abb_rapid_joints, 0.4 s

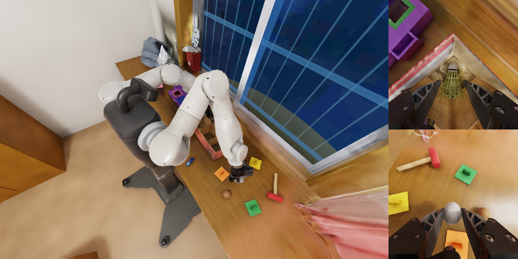R joints 31 -99 -128 -126 -106 12 8, 242 -449 88, 3 -41 -91, -100 -5 0, 35. L joints -12 -106 54 -54 145 4 55, 482 -57 65, 15 9 -99, 49 -87 0, 51. Camera -110 -435 913, 41 40 -82, 70 -71 0
T_ROB_R: MoveAbsJ [30.9,-99.5,-128.3,-125.7,-105.6,12.0,7.8], vmax, fine, tool0;
T_ROB_R: g_MoveTo 35.1;
T_ROB_L: MoveAbsJ [-12.2,-106.4,54.4,-54.4,145.2,4.4,55.1], vmax, fine, tool0;
T_ROB_L: g_MoveTo 51.1;

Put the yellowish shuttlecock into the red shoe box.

T_ROB_R: g_MoveTo 0.0;
T_ROB_L: MoveAbsJ [-17.3,-105.1,52.3,-57.3,143.9,4.9,57.4], vmax, fine, tool0;
T_ROB_L: g_MoveTo 51.9;
